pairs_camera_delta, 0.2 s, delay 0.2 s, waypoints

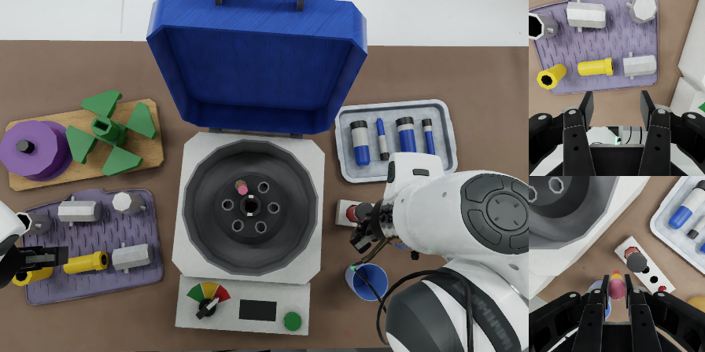R 191 84 625, -4 15 99, 75 -64 13, 21. L -361 133 558, -2 16 99, 100 -7 4, 51. Camera 851, 2 -16 -99

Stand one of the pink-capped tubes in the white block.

R: position x=+66 y=+11 z=+33 rotation rx=+2.3 ry=-4.4 rz=-3.8 grip=-20 | L: position x=+0 y=+0 z=+0 rotation rx=+0.4 ry=-0.1 rz=-0.3
